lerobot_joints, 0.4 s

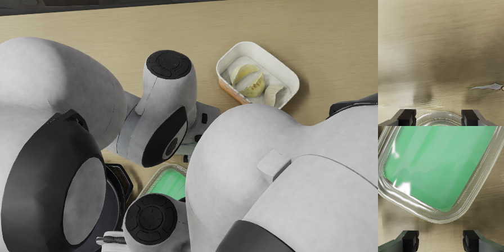R joints 32 22 5 -156 -40 177 132, 249 44 24, 0 0 -100, -17 -99 0, 44. L joints -7 32 -16 -130 14 152 21, 442 7 26, -15 2 -99, -18 -98 1, 43. Camera 85 11 962, 41 -4 -91, -10 -100 0
{"right_j1.pos": 32.2, "right_j2.pos": 22.3, "right_j3.pos": 5.4, "right_j4.pos": -155.7, "right_j5.pos": -39.9, "right_j6.pos": 176.8, "right_j7.pos": 132.2, "right_grip.pos": 57, "left_j1.pos": -7.4, "left_j2.pos": 32.3, "left_j3.pos": -16.2, "left_j4.pos": -129.9, "left_j5.pos": 14.1, "left_j6.pos": 151.8, "left_j7.pos": 21.0, "left_grip.pos": 55}

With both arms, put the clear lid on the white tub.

{"right_j1.pos": 34.7, "right_j2.pos": 25.0, "right_j3.pos": 2.0, "right_j4.pos": -154.0, "right_j5.pos": -41.4, "right_j6.pos": 178.5, "right_j7.pos": 133.1, "right_grip.pos": 58, "left_j1.pos": -8.3, "left_j2.pos": 33.5, "left_j3.pos": -15.1, "left_j4.pos": -130.4, "left_j5.pos": 15.0, "left_j6.pos": 153.5, "left_j7.pos": 20.0, "left_grip.pos": 58}
